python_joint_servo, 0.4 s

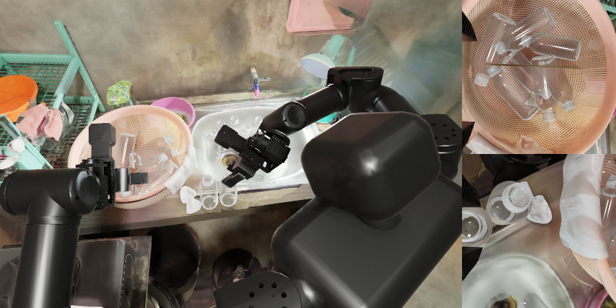R joints -74 -38 83 -124 -133 34 -74, 377 1 165, 40 24 -88, 50 -86 0, 43. L joints -82 70 -60 -109 101 75 12, 491 263 274, 46 -32 -83, -58 -82 -1, 80. Camera -4 316 972, 45 -38 -81, -63 -78 2
right.servo_j([-1.296, -0.666, 1.450, -2.160, -2.315, 0.590, -1.286])
right.gripper.move(0.043)
left.servo_j([-1.439, 1.221, -1.047, -1.911, 1.764, 1.316, 0.202])
left.gripper.move(0.080)

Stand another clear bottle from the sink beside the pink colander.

right.servo_j([-1.393, -0.673, 1.424, -2.182, -2.446, 0.591, -1.327])
right.gripper.move(0.052)
